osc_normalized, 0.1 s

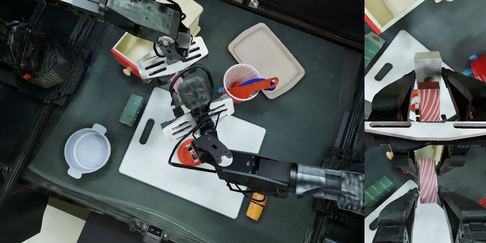R 37 60 167, 57 58 -58, 72 -69 2, 24. L 76 99 132, 0 -1 -100, 70 -71 1, 35. Camera -100 15 697, 14 4 -99, 37 -93 1

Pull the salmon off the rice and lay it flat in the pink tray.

[-0.017, -0.024, 0.012, 0.000, 0.000, 0.000, 0.43, 0.001, 0.003, 0.001, 0.000, 0.000, 0.000, 1.00]
